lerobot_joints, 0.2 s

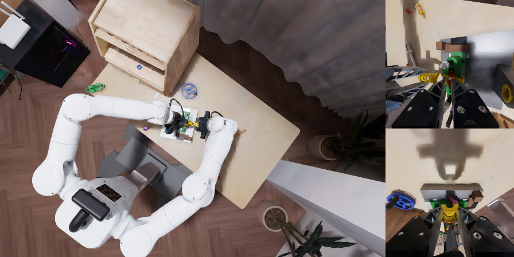R joints 2 -70 -42 -41 -121 20 -72, 504 -111 110, -19 46 -87, -92 -39 0, 26. L joints -6 -69 29 -84 -6 -7 -40, 473 -42 110, 16 -37 -92, -36 84 -40, 7. Camera 429 -148 1280, 4 3 -100, 58 -81 0
{"right_j1.pos": 1.7, "right_j2.pos": -70.3, "right_j3.pos": -41.7, "right_j4.pos": -41.0, "right_j5.pos": -121.5, "right_j6.pos": 19.8, "right_j7.pos": -72.2, "right_grip.pos": 30, "left_j1.pos": -5.8, "left_j2.pos": -69.5, "left_j3.pos": 29.0, "left_j4.pos": -83.6, "left_j5.pos": -5.8, "left_j6.pos": -7.1, "left_j7.pos": -40.1, "left_grip.pos": 8}

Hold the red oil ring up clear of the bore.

{"right_j1.pos": 1.7, "right_j2.pos": -70.3, "right_j3.pos": -41.7, "right_j4.pos": -41.0, "right_j5.pos": -121.5, "right_j6.pos": 19.8, "right_j7.pos": -72.2, "right_grip.pos": 0, "left_j1.pos": -7.2, "left_j2.pos": -68.8, "left_j3.pos": 28.3, "left_j4.pos": -84.6, "left_j5.pos": -6.7, "left_j6.pos": -7.2, "left_j7.pos": -41.1, "left_grip.pos": 0}
